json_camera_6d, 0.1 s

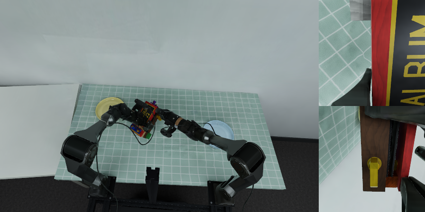R -7 25 935, -72 -40 57, -47 -32 -82, 0. L -73 88 992, 47 31 82, 71 43 -57, 87. Camera 1025, 3 -53 -85
{"right": {"position": [-0.007, 0.025, 0.935], "rotation": [-0.509, 0.860, -0.047, -0.469, -0.322, -0.822], "gripper": 0.000}, "left": {"position": [-0.073, 0.088, 0.992], "rotation": [0.528, -0.849, 0.017, 0.705, 0.428, -0.565], "gripper": 0.087}}

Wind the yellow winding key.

{"right": {"position": [0.001, 0.030, 0.932], "rotation": [-0.508, 0.860, -0.050, -0.470, -0.325, -0.820], "gripper": 0.013}, "left": {"position": [-0.073, 0.088, 0.992], "rotation": [0.529, -0.849, 0.017, 0.705, 0.428, -0.565], "gripper": 0.074}}
